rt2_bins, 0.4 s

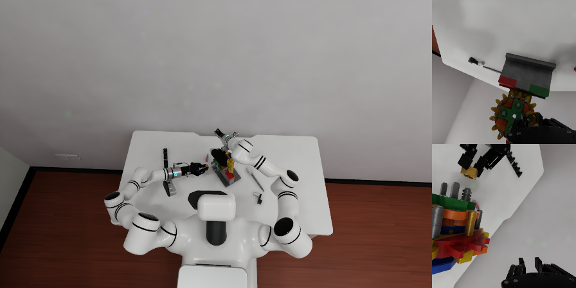R 543 15 262, 65 33 -69, 42 59 69, 23. L 399 81 164, 36 -86 -36, 81 48 -34, 22. Camera -157 -18 1373, 50 3 -87, 4 -100 -2

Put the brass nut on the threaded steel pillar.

0 128 128 128 128 128 128 160 132 123 133 107 147 140 255
